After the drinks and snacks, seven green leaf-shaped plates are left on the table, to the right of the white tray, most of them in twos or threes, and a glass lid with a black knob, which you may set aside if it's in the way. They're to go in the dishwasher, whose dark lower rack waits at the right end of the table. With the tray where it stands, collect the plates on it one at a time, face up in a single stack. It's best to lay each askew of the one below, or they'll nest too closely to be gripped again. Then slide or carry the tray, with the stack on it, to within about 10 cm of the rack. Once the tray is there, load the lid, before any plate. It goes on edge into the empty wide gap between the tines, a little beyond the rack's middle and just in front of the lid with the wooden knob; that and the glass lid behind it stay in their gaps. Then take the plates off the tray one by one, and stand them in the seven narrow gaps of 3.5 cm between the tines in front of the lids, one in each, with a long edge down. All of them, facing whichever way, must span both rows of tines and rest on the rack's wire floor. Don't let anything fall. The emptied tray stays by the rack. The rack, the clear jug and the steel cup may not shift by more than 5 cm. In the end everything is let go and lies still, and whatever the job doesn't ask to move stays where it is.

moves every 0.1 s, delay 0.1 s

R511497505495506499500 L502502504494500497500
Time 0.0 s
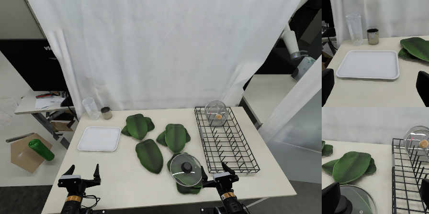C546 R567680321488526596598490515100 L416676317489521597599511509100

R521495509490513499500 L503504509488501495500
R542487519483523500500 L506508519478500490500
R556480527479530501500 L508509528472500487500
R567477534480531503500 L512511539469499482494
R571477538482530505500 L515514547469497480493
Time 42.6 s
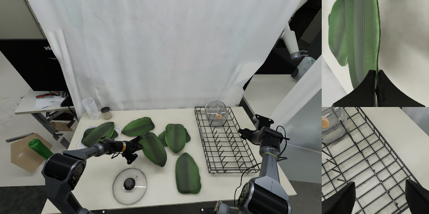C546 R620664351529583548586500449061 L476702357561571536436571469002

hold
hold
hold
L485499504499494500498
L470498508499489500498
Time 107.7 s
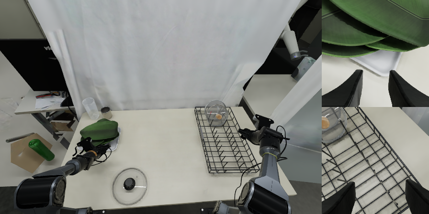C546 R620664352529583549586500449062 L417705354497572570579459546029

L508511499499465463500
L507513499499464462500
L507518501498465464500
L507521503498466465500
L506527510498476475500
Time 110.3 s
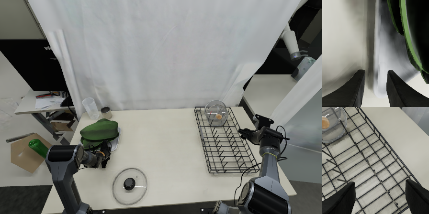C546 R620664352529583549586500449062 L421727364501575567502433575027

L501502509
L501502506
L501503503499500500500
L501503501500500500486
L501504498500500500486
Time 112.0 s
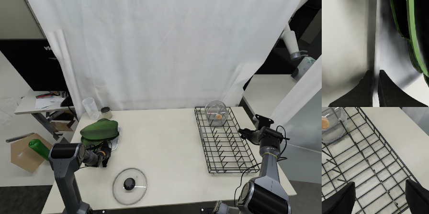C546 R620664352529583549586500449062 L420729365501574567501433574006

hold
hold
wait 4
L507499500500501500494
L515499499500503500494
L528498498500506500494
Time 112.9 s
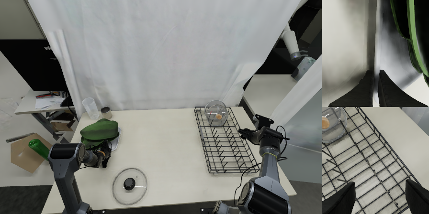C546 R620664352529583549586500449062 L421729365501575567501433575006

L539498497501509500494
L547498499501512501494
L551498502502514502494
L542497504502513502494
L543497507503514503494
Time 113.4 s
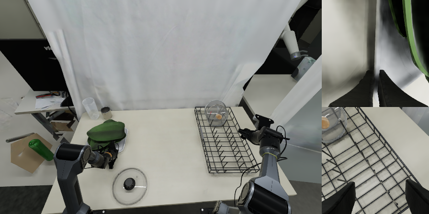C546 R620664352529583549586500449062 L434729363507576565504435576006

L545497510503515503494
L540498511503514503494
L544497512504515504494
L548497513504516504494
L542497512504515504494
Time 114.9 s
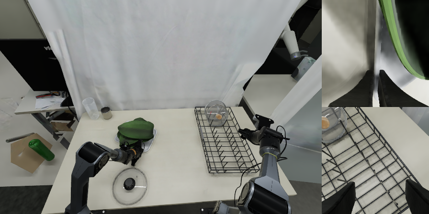C546 R620664352529583549586500449062 L477729365530576558529435570006

L549498490505516503494
L542498492504515503494
L545498489504515503494
L548497486504516503494
L542498488505515503494
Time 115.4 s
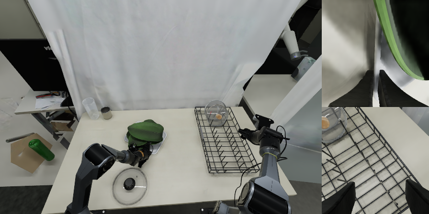C546 R620664352529583549586500449062 L488729361536576555535435567006

L546497487505516503494
L549497487505516502494
L543497489505514502494
L546497489505515502494
L547497490505516502494
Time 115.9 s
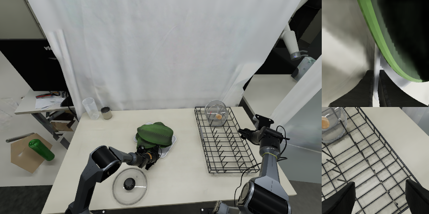C546 R620664352529583549586500449062 L502729357541576551543435563006

L544497491505515502494
L541497492506514502494
L537497493506513502494
L533497495506512502494
L530497496505511502494
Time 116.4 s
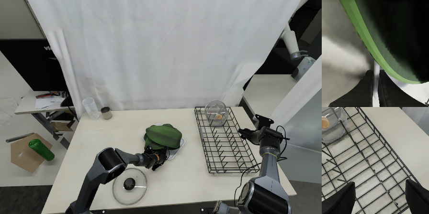C546 R620664352529583549586500449062 L514729354546576546549435558006

L525497497505511502494
L523497497505510501494
L522497497505509501494
L523497496505509501494
L524497496506510501494
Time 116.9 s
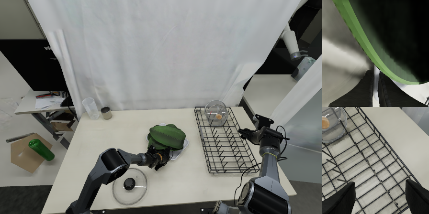C546 R620664352529583549586500449062 L518729354547576545551435556006

L523497496506510501494
L520497496505509501494
L517497497505508501494
L515497497505508501494
L514497497505508501494
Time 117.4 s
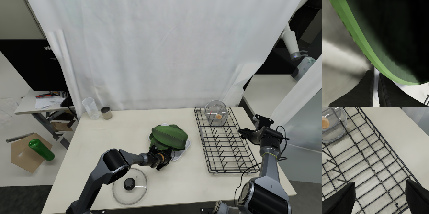C546 R620664352529583549586500449062 L521729354548576544552435555006

L514497497505507501494
L514497497505507501494
L512498497505507502494
L509498498504505501494
L505498499503504501494
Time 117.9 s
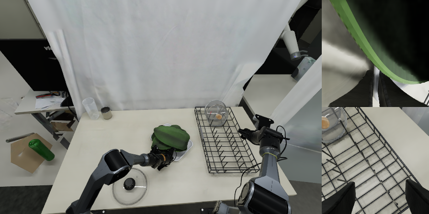C546 R620664352529583549586500449062 L523729353550575544555434551006

L501498501
L499498502
L499498502
L499498502
L499499502
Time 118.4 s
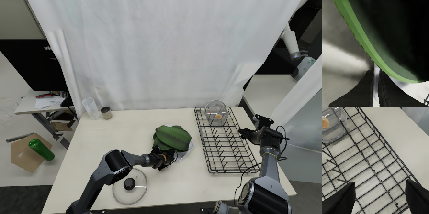C546 R620664352529583549586500449062 L524729352550575543556434550006

L499498502501500500514
L499498502501500500513
L499498501500498499510
L495502501495493498500
R485503497497496500500 L491497497495493497500
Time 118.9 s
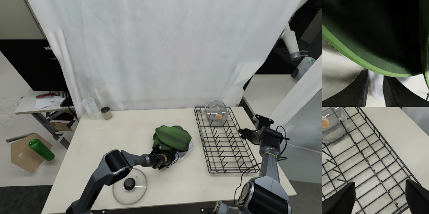C546 R620664352529583549586500449062 L525727352551574544562433541018

R470506495493492501500 L487493494494492497500
R446511490488484502500 L481488490494492497500
R429515484485478502500 L478486487494492497500
R419517480483474502500 L468483481493492498500
R416518478483472501500 L458486474492492500500
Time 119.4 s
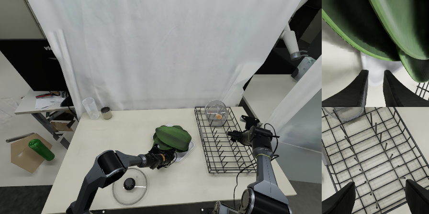C546 R600668349517589542595497470062 L522718349553571546560430539019

R417517477483470500500 L441484473489489502500
R417517476484469500500 L429482475487487504500
R418516475486468500500 L418483481484483505500
R419515474487467499500 L412486485483480506500
R420515475489467499505 L410488487482477505500
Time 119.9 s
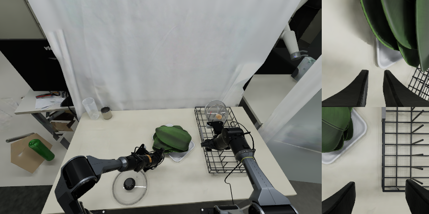C546 R565674341500596528598495517062 L499704341548575546559434547019

R420516475489467499505 L410489487482475505500
R419517475490468499500 L411489487483474504500
R419515475491469499500 L412489486484473503500
R418513476493471499500 L412489485486471501500
R419513476494473498500 L413489485487470500500
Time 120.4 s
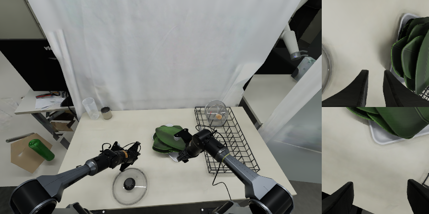C546 R531680331492599515580498560066 L466692339531581549546442567019

R419513476495475498500 L415488484488468499500
R419512475496476499500 L417487483490467498500
R419513475497478499506 L419487481492464497500
R419513475498480500506 L421486482494463497500
R420516475499481500500 L427486482495463496500
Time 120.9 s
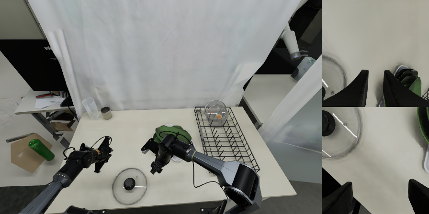C546 R497685322489599507554500584071 L432680336509582557518443580019

R421517475500483501500 L432484484497464496500
R426525477500485500500 L446488486498470495500
R432532478500487499500 L459493487499475494500
R452540485500491499500 L478500490498483493500
R470543490500495499500 L492505492497489493500
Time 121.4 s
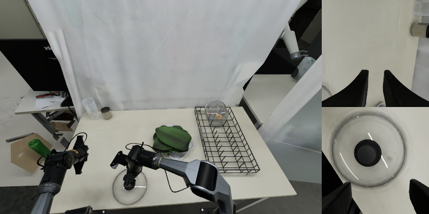C546 R469695314488599505537500593071 L410673333488579560495440580019

R485537496 L500508494496492492500
R491530499 L502510494496493492500
R497518500 L503510494496493491500
R500510499 L503510494496493491500
R501504499 L503509495496494493500
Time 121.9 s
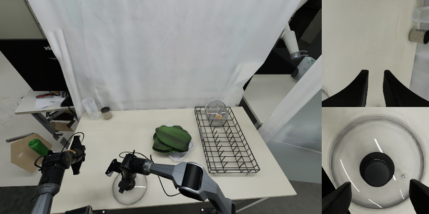C546 R463708313487599505534500594071 L409672332487580559491440580019

R501502499 L503507497497496495500
R501502498 L502506498498497497500
R501502499 L501504499
R501502499 L501503499
R501502499 L500503499
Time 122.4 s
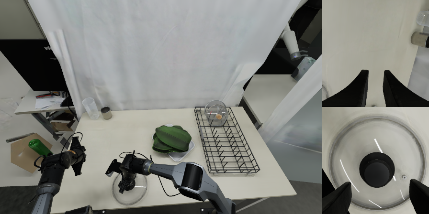C546 R463708313487599505534500594071 L409673332488581557483441579019

R501502499 L500502499
hold
hold
hold
hold
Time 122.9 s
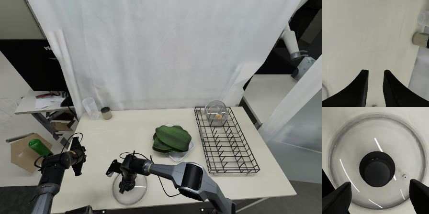C546 R464709312488599505534500594071 L409673331488581557484442580019

R498514499
R497529499
R497528499
R498527500
R498524501
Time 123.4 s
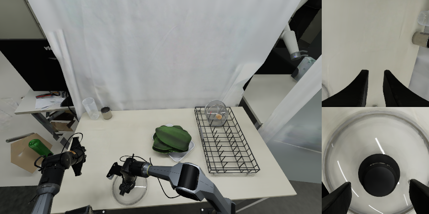C546 R463716312488599504534500594071 L409673331488581557484442580019

R497517501
R498512501
R499505501500499499488
R499502501500499499488
R500500501500499500460
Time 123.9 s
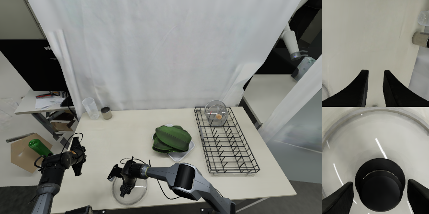C546 R463723312489599504534500594061 L409673331488581557484442580019

R499498501500500500460
R499498501501500500460
R499498501501500500461
R499498501501500500461
R499498501500500500461
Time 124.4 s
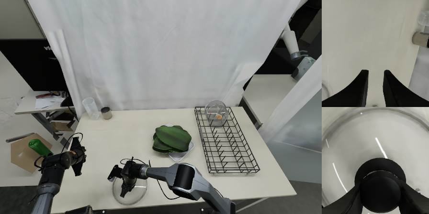C546 R463723312489599504534500594040 L409673331488581557484442580019

R499494501
R499491501
R499480501
R498470501
R498460501
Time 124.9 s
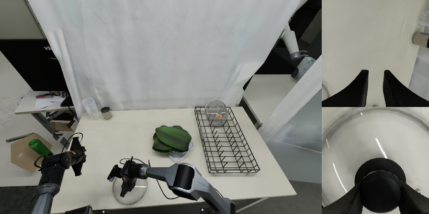C546 R463721312491600504534500594039 L409673331488581557484442580019

R497453502501500503490
R496461502502500504490
R496473502501500504490
R497483501501500503490
R497488501
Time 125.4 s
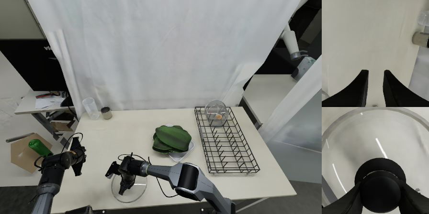C546 R463713312491600504534499594039 L409673331488581557484442580019

R497488501501500503490
R496487501501500503490
R496489501501500503490
R497492501
R499496500
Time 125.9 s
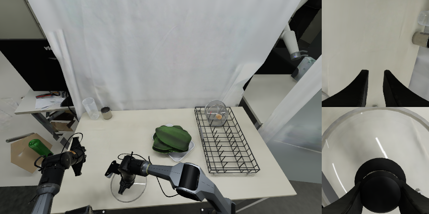C546 R463710312490599505534499594039 L409673331488581557484442580019

hold
hold
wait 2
R512497508501503500490
R524493517503506500490
R543487530505511500490
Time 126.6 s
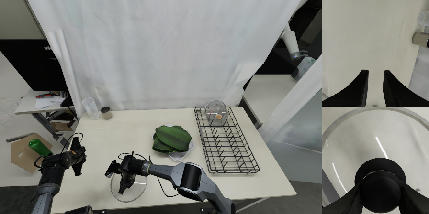C546 R464709312489599505534499594039 L409673331488581557484442580019

R557484543508516500490
R566482550510520501490
R569481552511521502490
R569481551512521504490
R569480550512521505490
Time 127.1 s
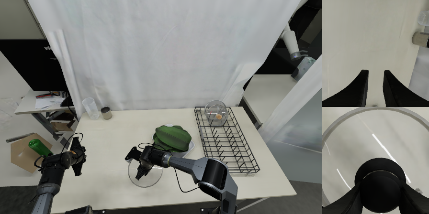C546 R490699330490597521557488582039 L409673331488581557484442580019

R569480549514521507490
R569480549514522508490
R569479548516522509490
R569479548516522509490
R569478547518522510490
